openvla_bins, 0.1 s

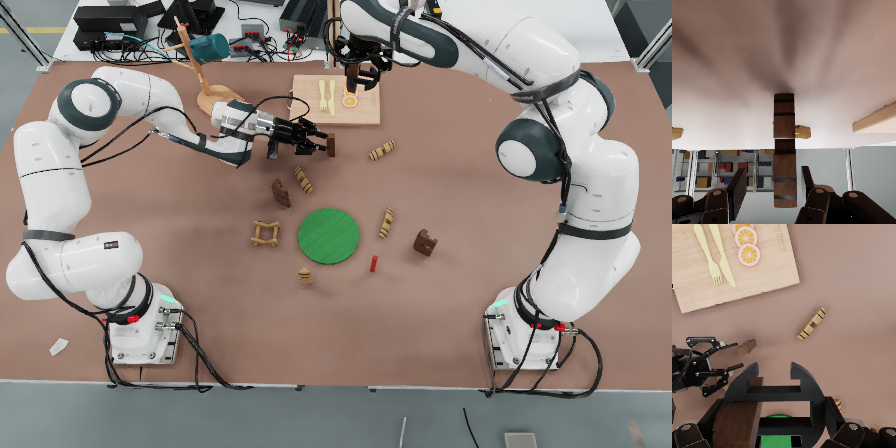R 70 -389 1038, 1 44 90, 97 23 -12, 83. L -40 -271 1297, 94 18 30, 3 -89 45, 50. Camera 1123, -1 -44 -90

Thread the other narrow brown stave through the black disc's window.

128 128 128 128 128 128 125 130 129 129 128 128 128 142
